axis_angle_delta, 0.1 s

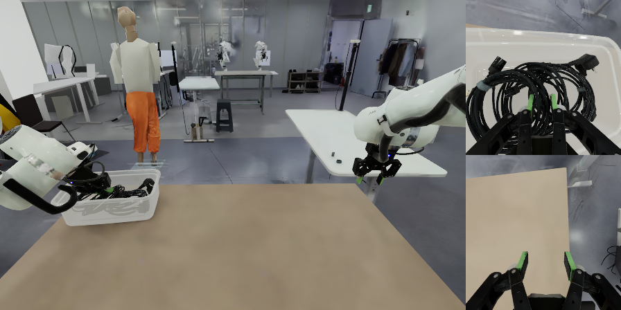R 634 -522 131, 20 -2 -98, -9 -100 0, 61. L 643 437 87, 49 -26 -84, 3 -95 31, 26. Camera -69 -30 578, 90 0 -43, 0 -100 0

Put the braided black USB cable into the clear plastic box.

right rotation: -0.85 0.53 0.05 0.1
left gripper: 5.1
